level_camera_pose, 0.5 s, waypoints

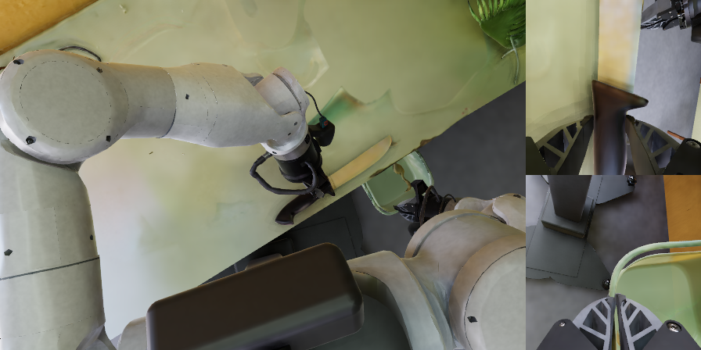R 314 912 68, -40 90 17, -44 -35 83, 2. L 100 789 94, 39 82 -41, 50 -56 -66, 29. Camera 812, 0 99 16, 100 0 0
R578728267460590517456465583002 L525697273539582459550444434029

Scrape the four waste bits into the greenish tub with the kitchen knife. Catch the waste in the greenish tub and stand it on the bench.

R578728267460590517456465583000 L534697259536582457549443434000
